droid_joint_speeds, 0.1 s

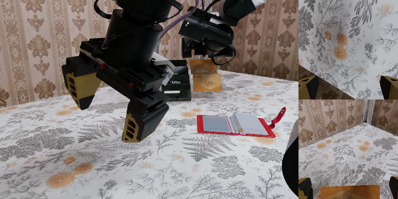R joints 41 125 92 -35 72 66, 447 -131 143, 70 -65 -28, -68 -74 3, 92. L joints 12 67 44 -44 -2 87, 255 367 109, 38 12 -92, -88 -24 -40, 75. Camera -8 536 228, 69 -65 -30, -69 -73 0

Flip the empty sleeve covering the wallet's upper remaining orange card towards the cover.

[-0.03, -0.33, -0.03, -0.30, -0.53, -0.23, 0.03, 0.00, 0.00, 0.00, 0.00, 0.00, 0.00, 0.19]
